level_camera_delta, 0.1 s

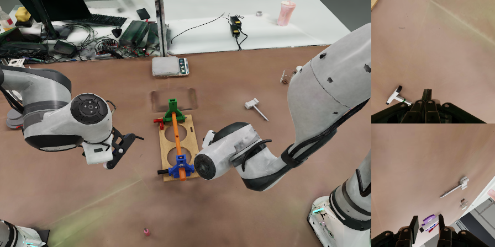R 230 738 503, 52 58 62, -30 -56 77, 34. L -291 678 437, -28 91 32, -49 14 -86, 1. Camera 857, 0 79 62, 100 0 0

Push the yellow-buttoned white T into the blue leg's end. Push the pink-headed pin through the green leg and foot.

R513494502504510509500 L500500500500500500499
